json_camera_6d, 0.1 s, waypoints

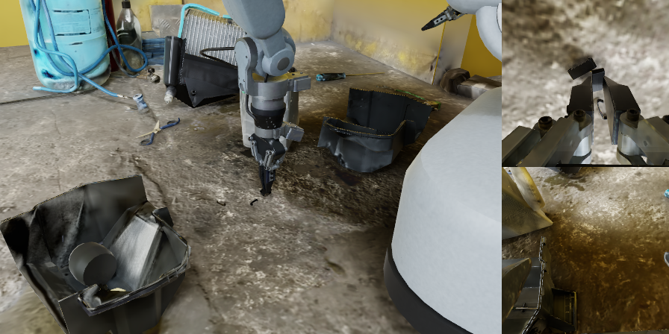R 448 -360 1148, -69 33 64, 51 -40 76, 101. L 34 44 960, 0 88 48, 53 40 -74, 9. Camera 527, 0 -87 -48
{"right": {"position": [0.448, -0.360, 1.148], "rotation": [-0.510, -0.853, -0.105, 0.513, -0.400, 0.760], "gripper": 0.101}, "left": {"position": [0.034, 0.044, 0.960], "rotation": [0.845, -0.256, 0.470, 0.535, 0.405, -0.742], "gripper": 0.009}}

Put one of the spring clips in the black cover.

{"right": {"position": [0.447, -0.360, 1.148], "rotation": [-0.511, -0.853, -0.105, 0.512, -0.400, 0.760], "gripper": 0.101}, "left": {"position": [0.043, -0.021, 0.936], "rotation": [0.845, -0.266, 0.464, 0.535, 0.411, -0.738], "gripper": 0.000}}
